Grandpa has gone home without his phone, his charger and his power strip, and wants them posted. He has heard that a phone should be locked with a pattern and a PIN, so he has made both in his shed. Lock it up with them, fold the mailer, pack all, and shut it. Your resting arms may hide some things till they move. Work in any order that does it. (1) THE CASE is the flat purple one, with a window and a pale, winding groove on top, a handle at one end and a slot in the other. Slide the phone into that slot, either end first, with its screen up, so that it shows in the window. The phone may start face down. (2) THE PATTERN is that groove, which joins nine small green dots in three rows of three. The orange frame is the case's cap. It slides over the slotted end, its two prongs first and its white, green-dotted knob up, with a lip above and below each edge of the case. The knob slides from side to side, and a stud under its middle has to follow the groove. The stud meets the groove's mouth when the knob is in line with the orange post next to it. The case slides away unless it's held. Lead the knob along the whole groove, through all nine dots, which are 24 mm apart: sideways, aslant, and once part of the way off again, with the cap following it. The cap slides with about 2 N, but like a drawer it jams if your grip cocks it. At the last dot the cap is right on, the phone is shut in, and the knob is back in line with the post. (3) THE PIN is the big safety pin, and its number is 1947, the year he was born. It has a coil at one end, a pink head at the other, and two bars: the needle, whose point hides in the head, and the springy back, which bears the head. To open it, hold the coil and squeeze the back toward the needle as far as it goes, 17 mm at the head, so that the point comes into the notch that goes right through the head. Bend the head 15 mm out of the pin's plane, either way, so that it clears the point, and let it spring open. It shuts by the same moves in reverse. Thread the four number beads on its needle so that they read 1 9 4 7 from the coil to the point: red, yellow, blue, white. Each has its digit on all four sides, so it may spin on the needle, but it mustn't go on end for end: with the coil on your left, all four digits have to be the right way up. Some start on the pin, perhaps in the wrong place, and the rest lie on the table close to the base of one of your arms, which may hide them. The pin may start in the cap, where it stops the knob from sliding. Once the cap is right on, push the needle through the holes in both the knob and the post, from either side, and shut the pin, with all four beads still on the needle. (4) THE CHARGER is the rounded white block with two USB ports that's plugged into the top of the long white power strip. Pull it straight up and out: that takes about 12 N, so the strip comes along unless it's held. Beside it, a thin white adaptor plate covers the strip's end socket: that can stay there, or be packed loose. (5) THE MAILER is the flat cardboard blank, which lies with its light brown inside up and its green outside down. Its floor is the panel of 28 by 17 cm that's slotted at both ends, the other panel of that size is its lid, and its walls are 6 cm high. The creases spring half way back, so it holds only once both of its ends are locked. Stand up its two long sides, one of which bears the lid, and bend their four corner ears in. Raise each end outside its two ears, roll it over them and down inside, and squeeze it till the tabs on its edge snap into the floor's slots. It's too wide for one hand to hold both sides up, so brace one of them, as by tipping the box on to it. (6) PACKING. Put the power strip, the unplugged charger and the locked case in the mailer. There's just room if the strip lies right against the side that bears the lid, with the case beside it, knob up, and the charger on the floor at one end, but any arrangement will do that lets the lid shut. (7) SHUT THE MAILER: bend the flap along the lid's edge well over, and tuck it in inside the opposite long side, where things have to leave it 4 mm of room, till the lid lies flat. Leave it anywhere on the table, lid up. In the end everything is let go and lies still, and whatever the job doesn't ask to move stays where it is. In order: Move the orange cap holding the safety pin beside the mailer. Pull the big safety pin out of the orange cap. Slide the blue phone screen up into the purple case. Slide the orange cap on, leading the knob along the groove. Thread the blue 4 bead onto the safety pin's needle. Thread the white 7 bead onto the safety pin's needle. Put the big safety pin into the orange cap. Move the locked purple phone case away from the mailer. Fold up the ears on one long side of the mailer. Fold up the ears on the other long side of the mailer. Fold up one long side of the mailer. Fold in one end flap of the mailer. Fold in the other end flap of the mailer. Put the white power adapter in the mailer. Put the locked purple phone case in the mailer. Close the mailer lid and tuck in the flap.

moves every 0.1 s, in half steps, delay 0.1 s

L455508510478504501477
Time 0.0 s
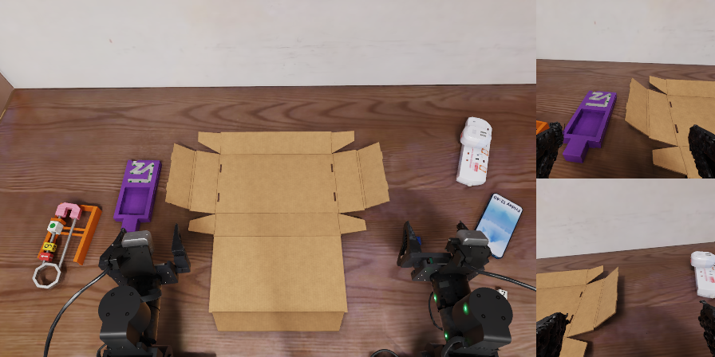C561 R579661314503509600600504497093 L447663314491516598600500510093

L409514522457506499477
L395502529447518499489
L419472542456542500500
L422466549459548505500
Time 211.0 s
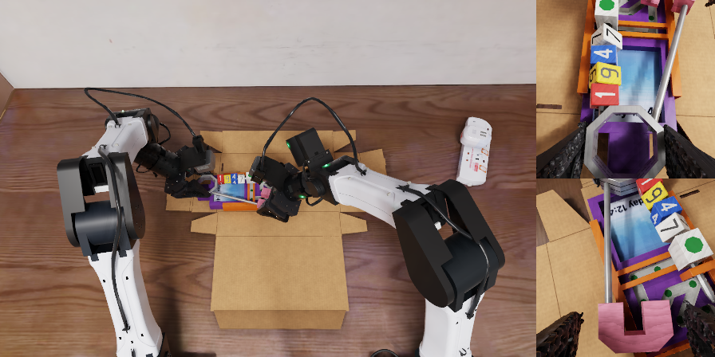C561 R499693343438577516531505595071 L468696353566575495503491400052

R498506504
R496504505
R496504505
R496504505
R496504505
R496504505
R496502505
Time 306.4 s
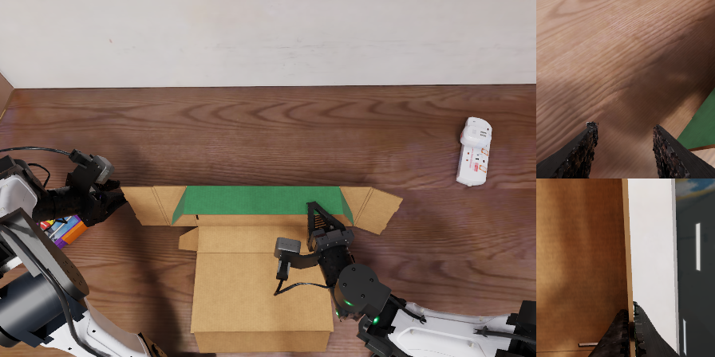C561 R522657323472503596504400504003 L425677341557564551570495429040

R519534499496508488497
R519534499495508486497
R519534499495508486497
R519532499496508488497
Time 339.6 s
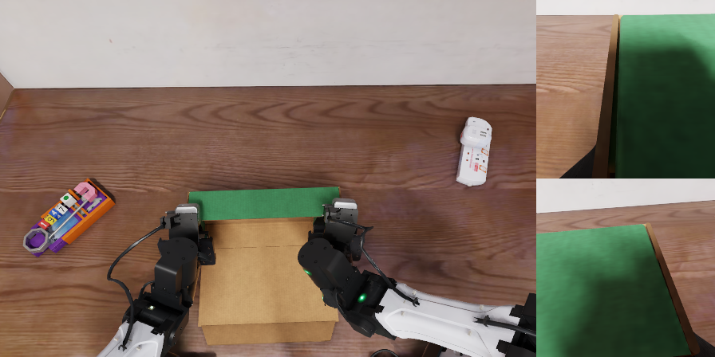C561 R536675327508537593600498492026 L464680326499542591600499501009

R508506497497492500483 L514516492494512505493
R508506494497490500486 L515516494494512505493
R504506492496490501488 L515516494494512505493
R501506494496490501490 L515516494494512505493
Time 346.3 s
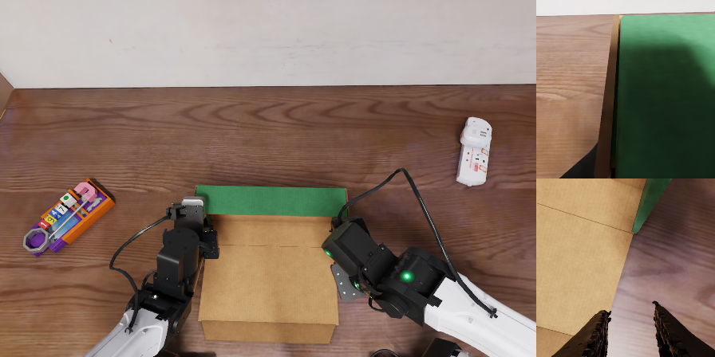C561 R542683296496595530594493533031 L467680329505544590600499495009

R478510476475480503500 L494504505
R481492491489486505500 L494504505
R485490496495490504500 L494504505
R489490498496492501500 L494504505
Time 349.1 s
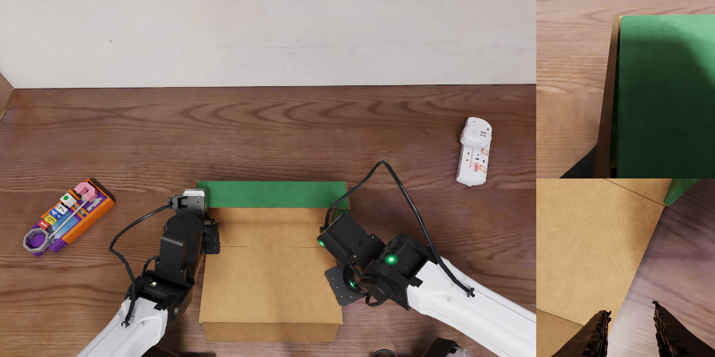C561 R538685294493598519591498542031 L468679330503559581600499497009

R477496499 L517478530464500501493
R486494501 L516478533464500501493
R490494503 L514484532463500500493
R490494503 L511486536463498500493
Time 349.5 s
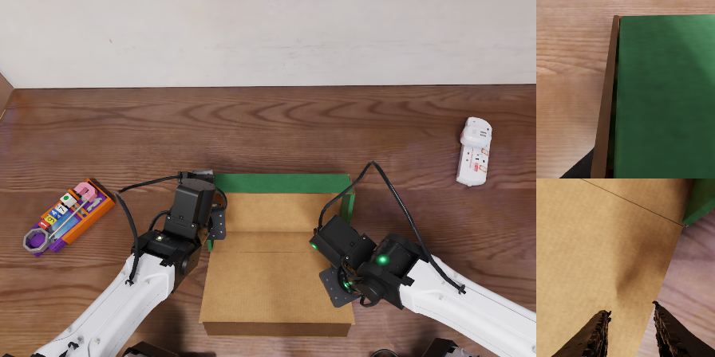C561 R537685293493598518591498542031 L472680332503580560600500496009

R490494503 L510490537466496500493
R490494503 L509492540467496499493
R490494503 L509494540467494499493
R490494503 L508496541467494499493
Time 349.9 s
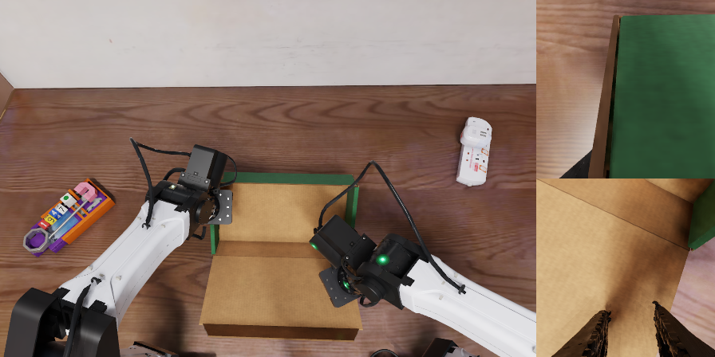C561 R536685293493598518591499542031 L474683333501594535600500496009

R494496502 L509498543469492498493
L509500546470492497493
L509504546470492497493
L509506546472490496493
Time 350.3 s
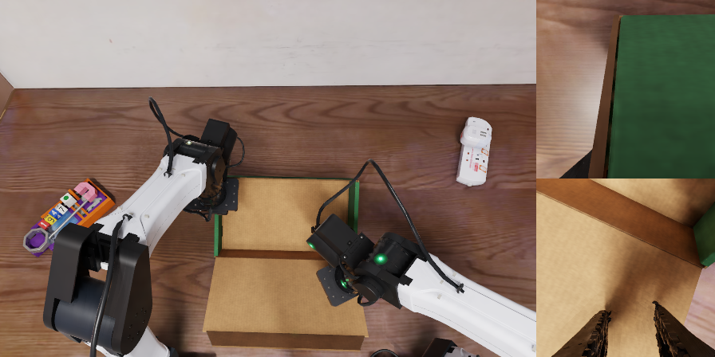C561 R536684294493598519591499542031 L476687334499600507600501497009

L510510545472490496493
L511514542469490495493
L509518543469492495493
L507524544469492495493
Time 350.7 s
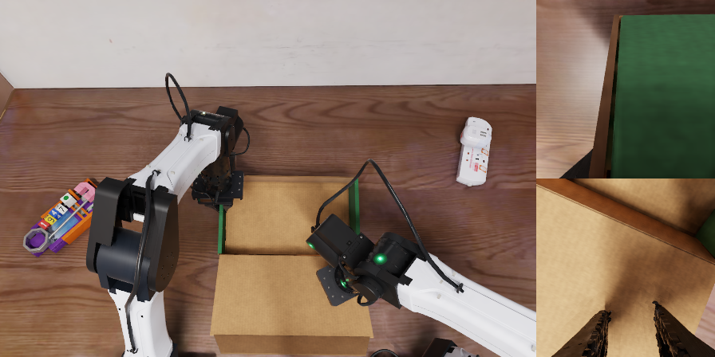C561 R536684294493598519591499542031 L478692335498598480600501498009

L505524544474492494493
L502522543481492494493
L499516543486492495493
L498508541494492495493
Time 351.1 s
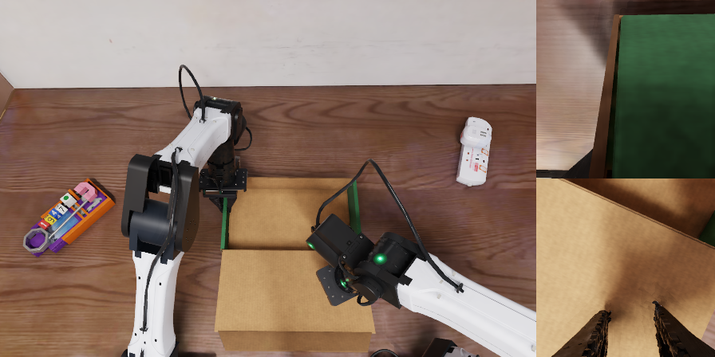C561 R536684294493598519591498542031 L479697337499592460600501498009

L497506537502492496493
L496506532509492496493
L494506529510490497493
L494510529510490497493
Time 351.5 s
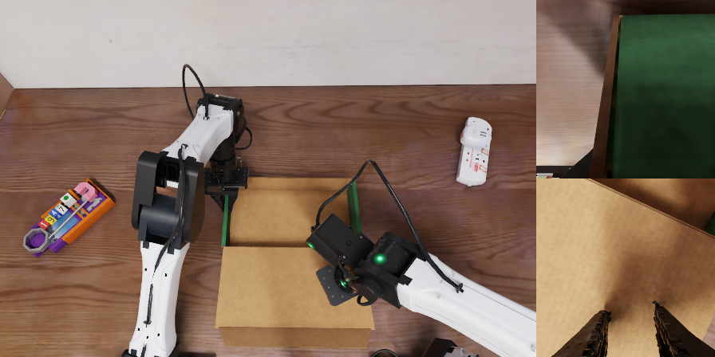C561 R536684294493598519591498542031 L479699338500590457600500498009

L493512528509492499493
L493514525509492499493
L493514525509492499493
L493514525507490500493
L493514525507490500493
L493514525509492499493
L493514525509492499493
L493514525507492500493
L493514525507492500493
L493514525509490499493
L493514525509492499493
L493514525507492500493
L493514525507492500493
L493514525509492499493
L493514525509492499493
L493514525507492500493
L493514525507492500493
L493514525509492499493
L493514525509492499493
L493514525507492500493
L493514525507492500493
L493514525509492499493
L493514525509492499493
L493514525507492500493
L493514525507492500493
L493514525509492499493
L493514525509492499493
R530468508500500500540 L494510519506494498523
R559436514500500500540 L497508512504496499523
R574408533506500505540 L496504505501498502515
R569394551514496509522 L496500501500500503500
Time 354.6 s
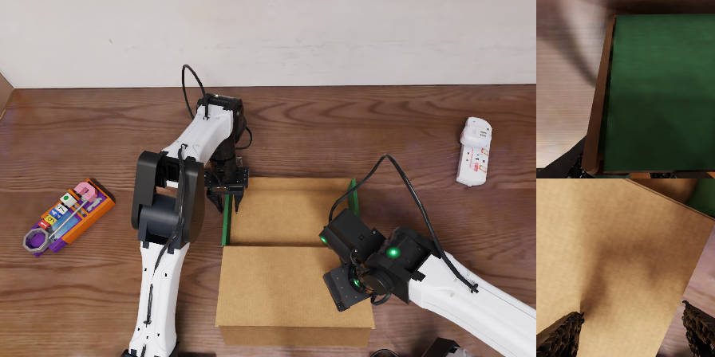C561 R545678293496599514593498538082 L480699338501590457600498499030

R577418565515498507510 L491478511510500500500
R583442576518500504500 L491456519519500499500
R584472588518502501500 L492434526528498497500
R584490595520504500500 L494412536535498494500
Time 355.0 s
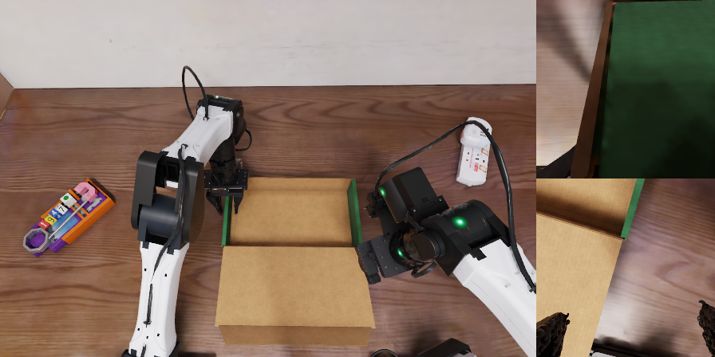C561 R561669304496598521596498529092 L479697337501590457600498498030

R583502603520508500500 L494408536547516483500
R583504600519510499500 L494416529552534472500
R583502600519512499500 L495432516551554468500
R584500602522514499500 L499444508548566465500
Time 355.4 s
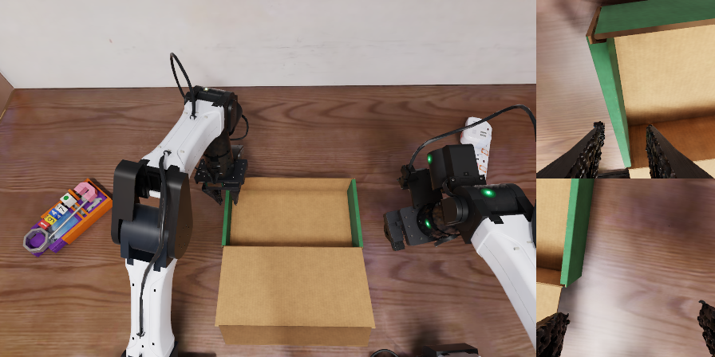C561 R575672320499595530598496518092 L481686338508597475598487482030

R585500604522516499500 L496454505547572463500
R587502602520518500500 L495456504547576463500
R588502604519518499500 L496452505549578462500
R590502603519520499500 L499450506552580460500
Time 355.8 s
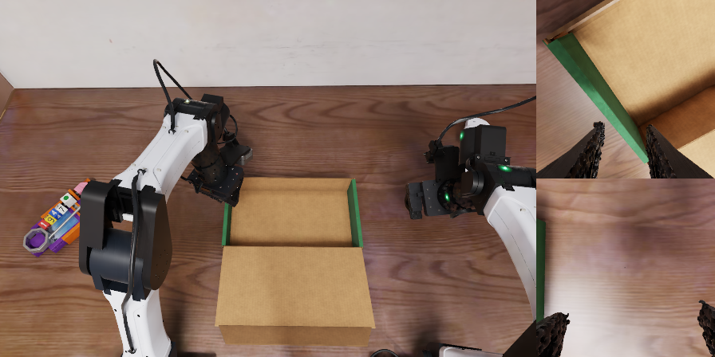C561 R590674336503592539600494505092 L482683336522597488580475445030

R593500603520522500500 L502448506552580460500
R594500602520522500500 L504448505554580458500
R594502602520524500500 L506448505555582457500
R594504602520526500500 L508448504555582457500
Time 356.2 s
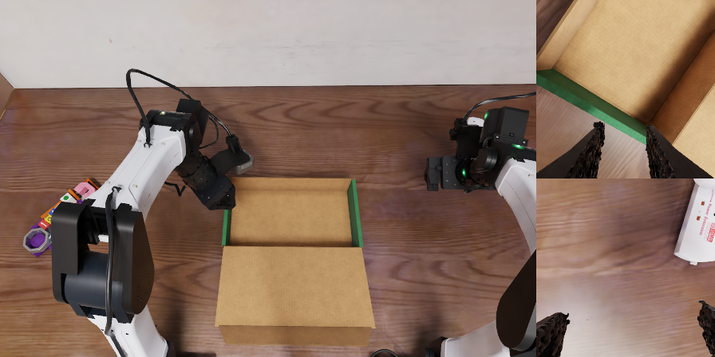C561 R605677352509588546600494493092 L482678333540591494546475415030

R595504604520528500500 L509448506557582456500
R599504601520530503500 L510448503559580455500
R601502602521530502500 L506456505548558467500
R603502601521532502500 L503466508535534480500
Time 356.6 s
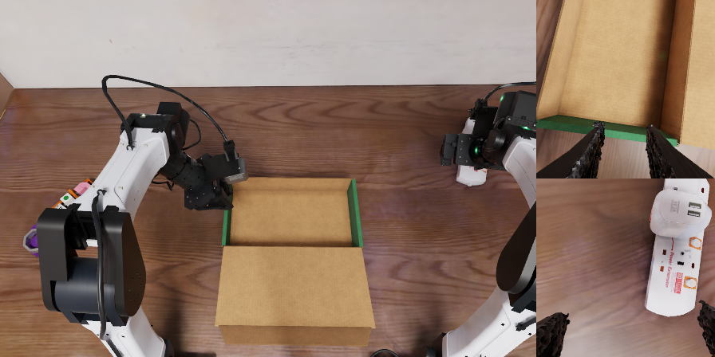C561 R619680369515584552598496480092 L484674332557582494506489401030

R603504601520532500500 L500474510522516489500
R605506599520532500500 L495478511515504494500
R578502567514526499500 L492480513512498496500
R550496531509518499500 L491480514510496497500
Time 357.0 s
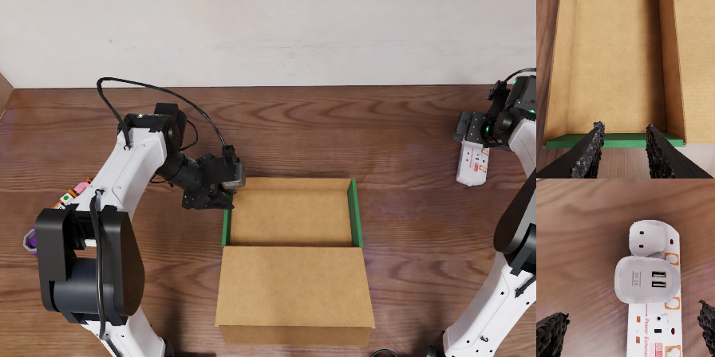C561 R632683384520580557595499468092 L485673331560580494497494400030

R531488512508512497500 L491480514509496499500
R525484511506508495500 L491480514509496499500
R524486510506508495500 L489480515509494499500
R523486508505508496500 L490480517509494499500
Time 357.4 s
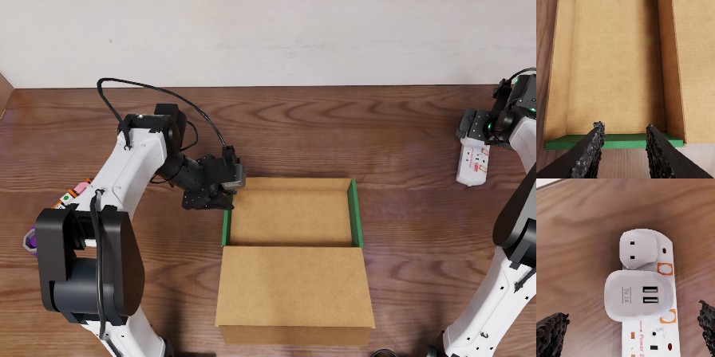C561 R633683384521580557594500466092 L485673331560580494497494400030

R523486508505508496500 L490480517509494499500
R523486508505506496500 L490480517509494499500
R523488508505506496500 L490480517509494499500
R523488508505506496500 L490480517509494499500
R523488508505506496500 L492480516509496499500
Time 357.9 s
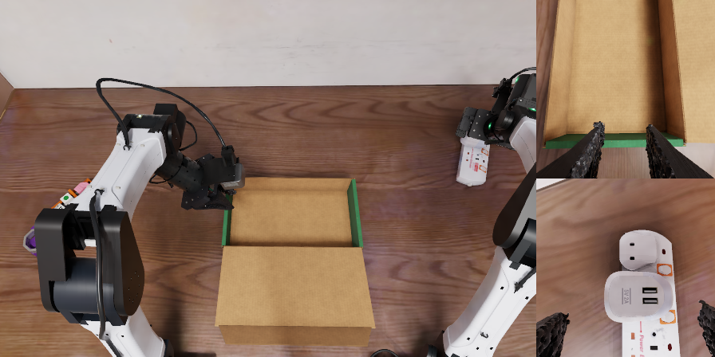C561 R633683384521579557594500465092 L484673332560580494498494400030

R523488508505506496500 L495480511509496499500
R523488508505506496500 L500482510507498500500
R521492505505506496500 L499486508507498500500
R514500502 L499490508
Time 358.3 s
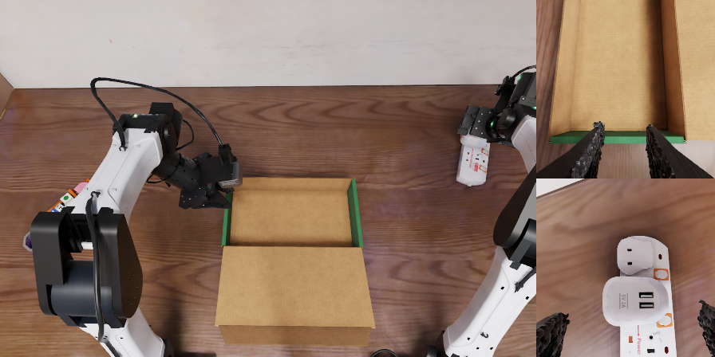C561 R635681385523578559593500464092 L484672332561579496498496400030

R507504500 L499490508
R502506499 L499490508
R502506499 L499490508
R502506499 L499490508
R502506499 L499490508
R502506499 L499492508
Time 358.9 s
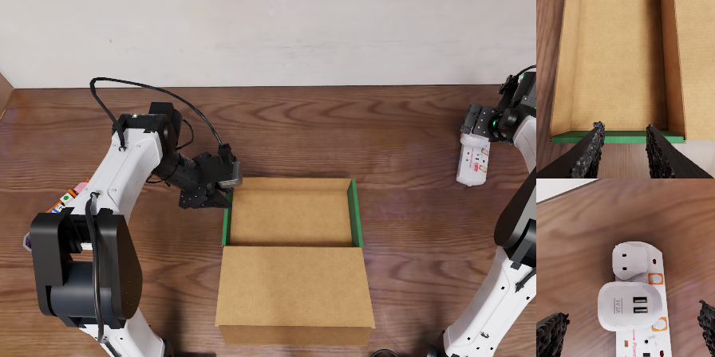C561 R635681386523577559593500463092 L484671332561579496498497400030

R502506499 L500494507
R502506499 L499496506
R502508499 L501496504
R500506497 L501496504
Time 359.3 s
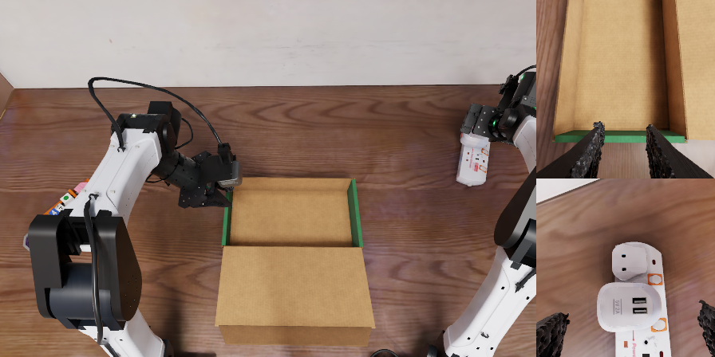C561 R636681386524577559593500463092 L484671332561579497499498400030

R499504498 L501496504
R499504498 L501498504
L501498504
R499504498 L501498504
hold
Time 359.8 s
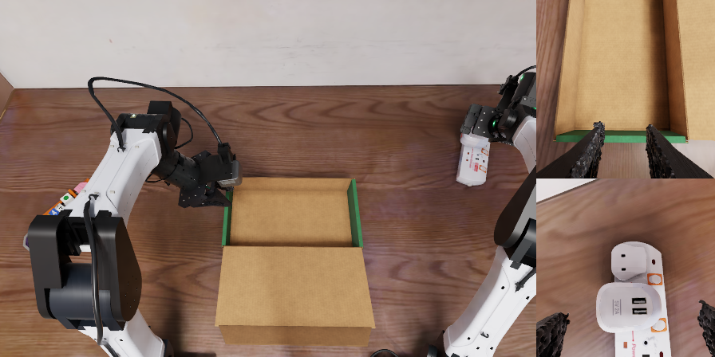C561 R636681386524577559593500463092 L484671332561579498499498400030

R501526504
R501544512
R500558510496502501500
R496550505494502502500
R497538502
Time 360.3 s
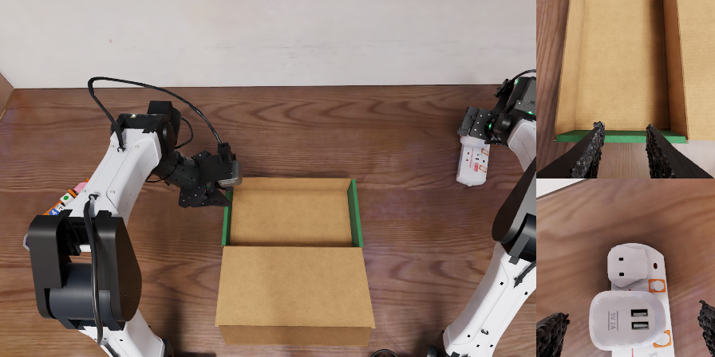C561 R637688388525577558592499462092 L484671332561579498499498400030

R498526504
R497524502
R494526499
R493528498
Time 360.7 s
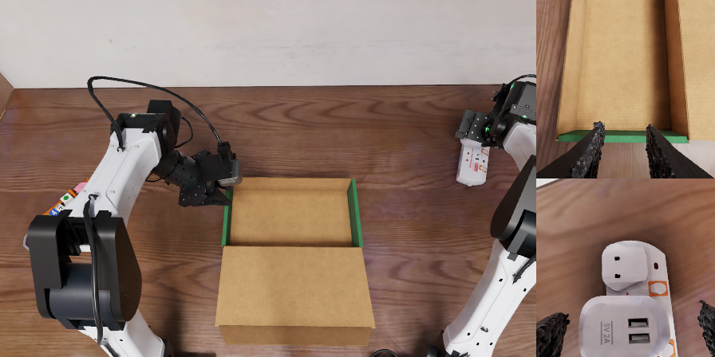C561 R638690389526577559592499461092 L484670333561579498499498400030

R493530498
R492532496
R491534494
R492528493
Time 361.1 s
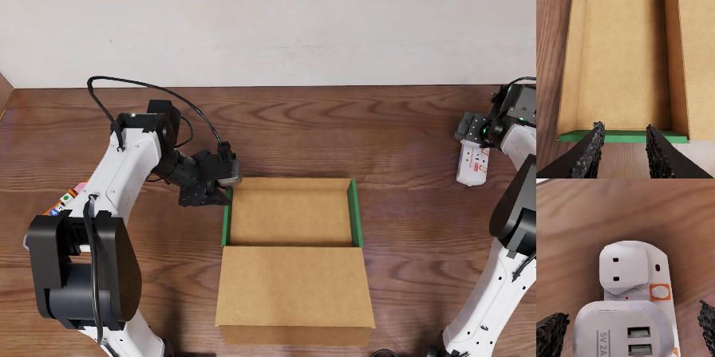C561 R638693390526576560592499461092 L484670333561579498499498400030

R490524490494498502500
R490520490494498502500
R490518490
R490518490
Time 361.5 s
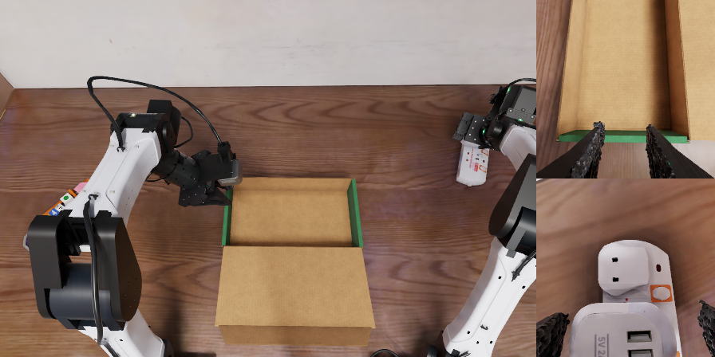C561 R638693390526576559592499461092 L484670333561579498499498400030

R490518490
R490518490
R490518490
R490516493
R492510496
R494506499
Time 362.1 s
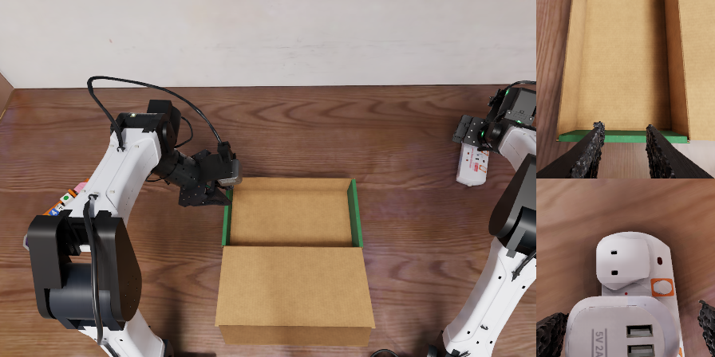C561 R638695389525577558592499461092 L484670333561579498499498400030

R494504499
R494504499
R494504499
R494504499
R494504499
R494504499
R494504499
R494504499
R494504499
R494504499
R496504501
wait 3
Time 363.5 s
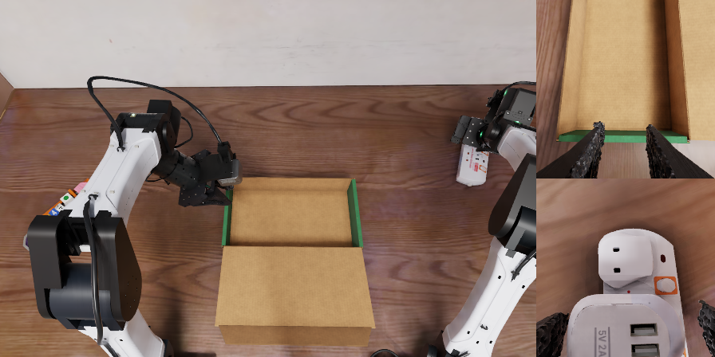C561 R637696389525578558592499461092 L484670333561579498499498400030

hold
hold
R498500501500500500460 L500500500498500501540
R497500502500500500460 L499500498498500501540
R495500504500500500460 L499502498497500500537
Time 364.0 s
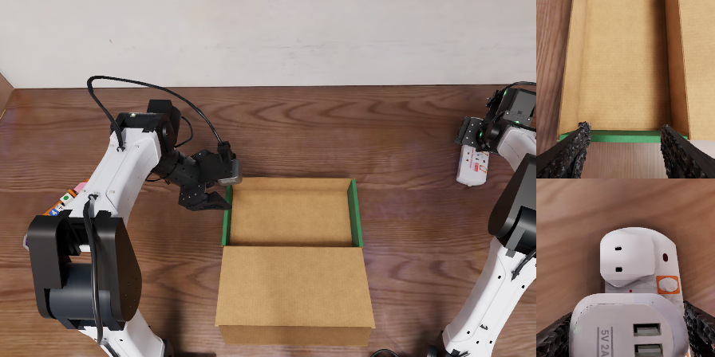C561 R637696389525578558592499462066 L484670333561579499499499400069

R497500502500502500460 L498504497497500500519
R497500502500502500460 L500504497497500500508
R497500502500502500460 L500504497
R499476508504500499490 L499504496
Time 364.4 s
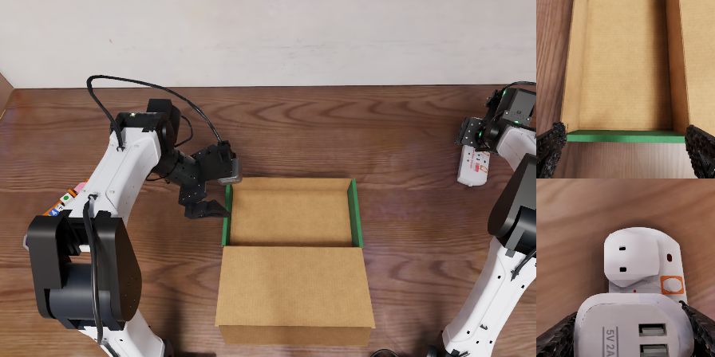C561 R637696389525578558592499461066 L484670333561579499499499400088

R502452513508500497490 L499504496
R503428518511500495490 L499504496
R505406524517500493490 L499504496
R491366509519500491490 L481504494
R478328494519500491490 L463504490
R454298477521494492490 L449504490
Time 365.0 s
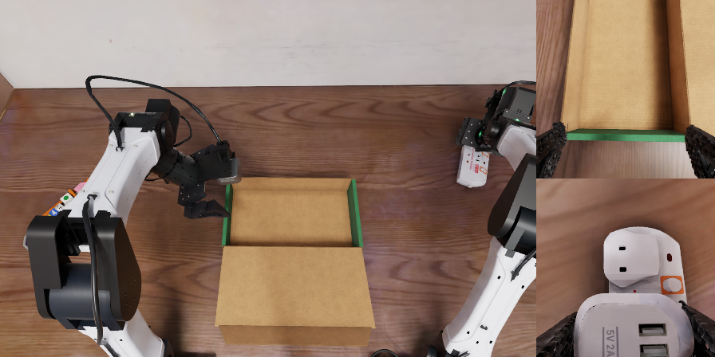C561 R634694386523582553592499462066 L481670333561579499501498400088

R443276472529490489490 L447504489
R421292466533472488490 L447504489502506499500
R400324461533456491490 L447504489503506500500
R381372456527440493490 L465504493503508500500
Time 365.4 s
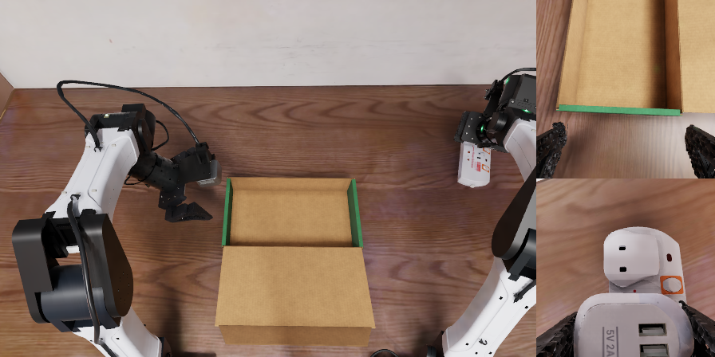C561 R622676377519580557596498471066 L472670331561579500502498400088

R368404458524428495490 L482506496503508500500
R361414458524422495490 L495508496500506500500
R359410459526418496490 L495508496
R357406460529418496490 L495508496
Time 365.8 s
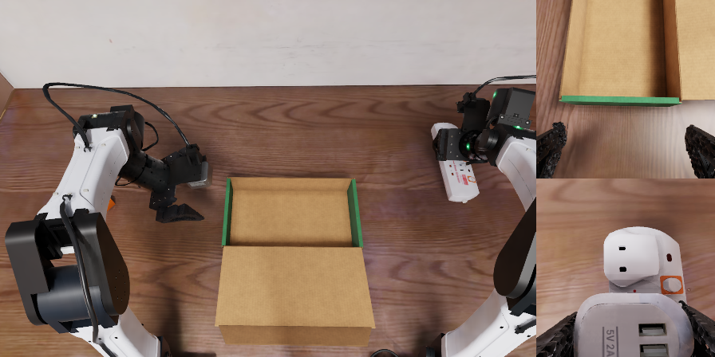C561 R601676367496581558600501505066 L471669331561579500500500400088

R355406457530416498490 L495508496
R355412454529416499490 L498508497
R356418452527416500490 L498508497
R356422452528418502490 L496506498
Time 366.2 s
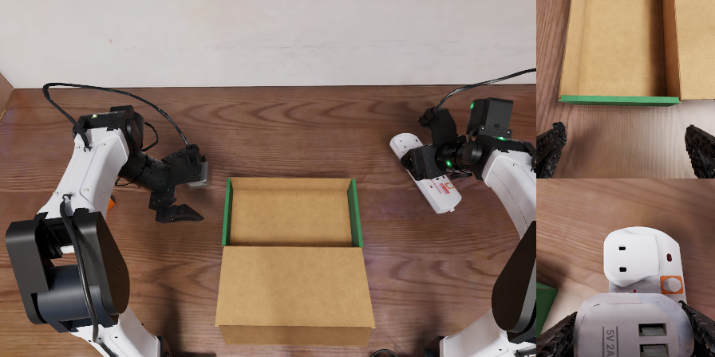C561 R579674357473581552590503543066 L470670331561579500500499400088

R355424450530418503490 L496506498
R355426447529418506490 L496506498
R354428446529418509490 L498506497
R356428444527418510490 L498506497
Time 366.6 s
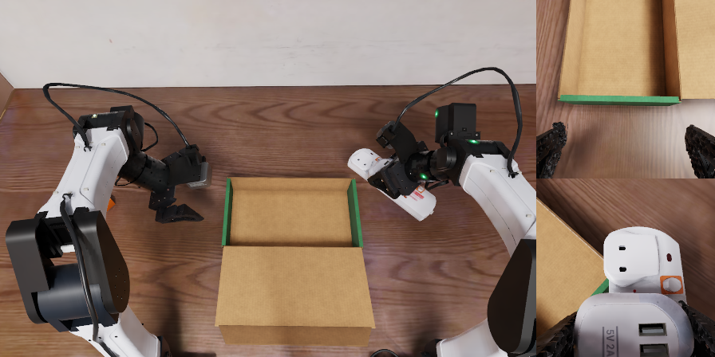C561 R557673347454581537566503575066 L470670331561579499500499400088

R357430443525418511490 L498506497
R358428448525420514490 L498506497
R356424459527422517490 L498506497
R360430474527432520490 L498504497
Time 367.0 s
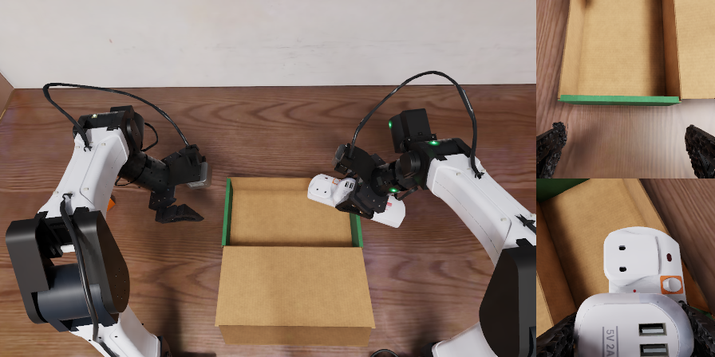C561 R535673334443581514530505595066 L470670331561579499500499400088

R363442478524442520490 L498504497
R373452489520460520490
R381458500517474520490
R388460512515488521490
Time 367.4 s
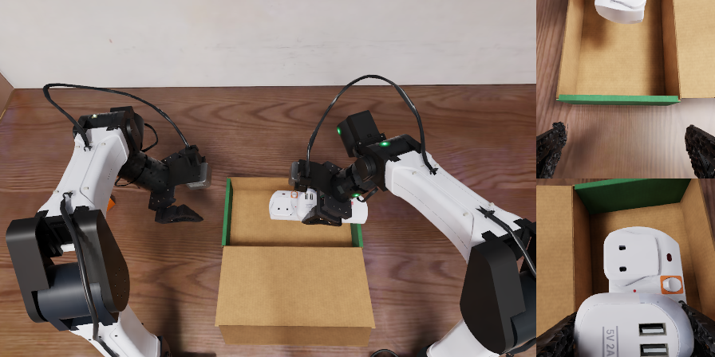C561 R516676329440580501504502600066 L470670331561579499499499400088

R391460517513496521490
R424452518510502517490
R454444519507504517490
R473436524510504517490
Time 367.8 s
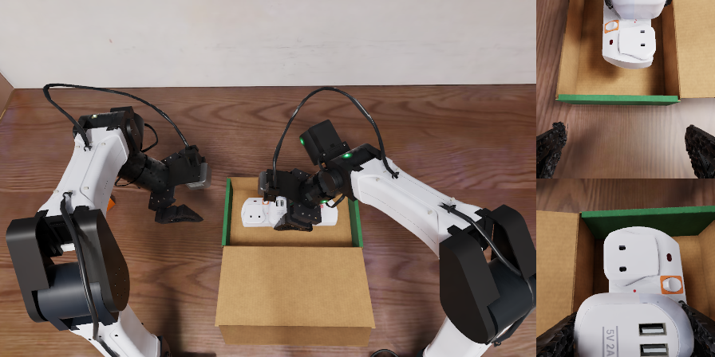C561 R505679327439579499501502600066 L470670331562579499499499400088

R478434528513502518490
R477432526513502518490
R477432526513500518490
R477432526513500518490
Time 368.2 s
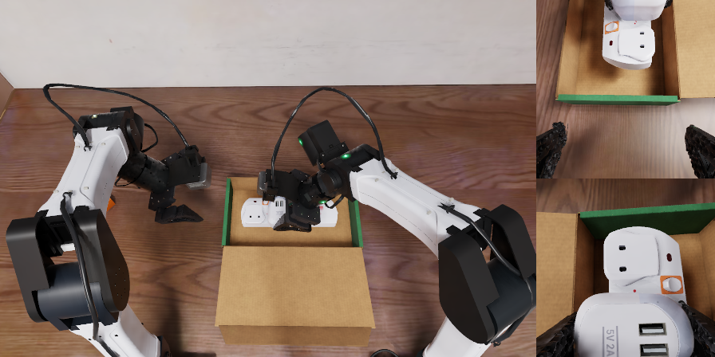C561 R505679328440580500502502600066 L470670331562579499499499400088

R476432525513500518490
R476434525513500518490
R478434524513500518490
R478434524511500519490
R476434522511500519490
R476434522511500519490
R478434524511500519490
R476434522511500519490
R476434522511500519490
R476434522511500519490
R476434522513498518490
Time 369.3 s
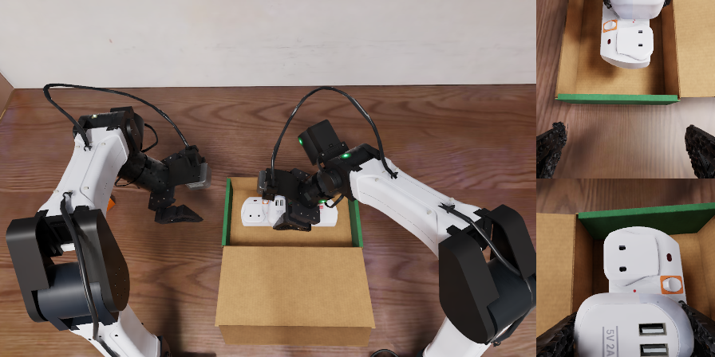C561 R505679328440580500503502600066 L470670331561579499499499400088

R476434522513498518490
R480440520510498517490
R482448513509498516490
R482448513509498516490
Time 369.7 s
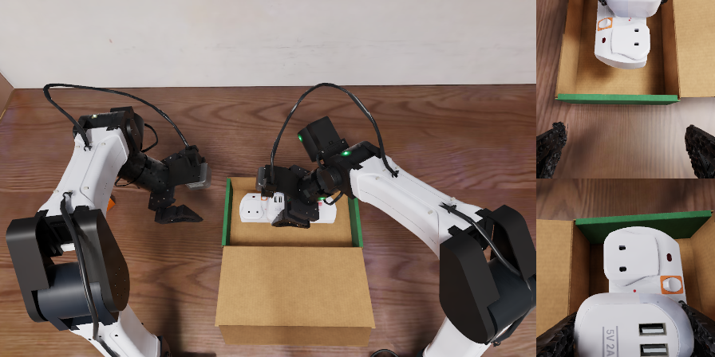C561 R504677329439579502503500600066 L470670331561579499499499400088

R482448513509498516490
R482448513509498516490
R482448513509498516490
R482472513509498516490
R484500512508498514490
R492532503503500508490
R503564490
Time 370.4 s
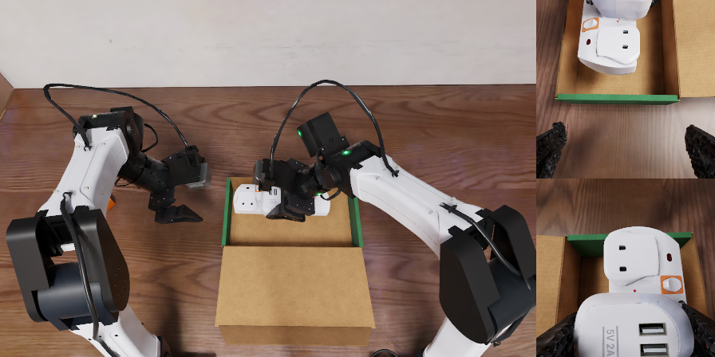C561 R501674334433574508502491600066 L470670331561579499499499400088

R510578480488500497490
R512576479486500495490
R511558482490500497490
R510546483492500499490
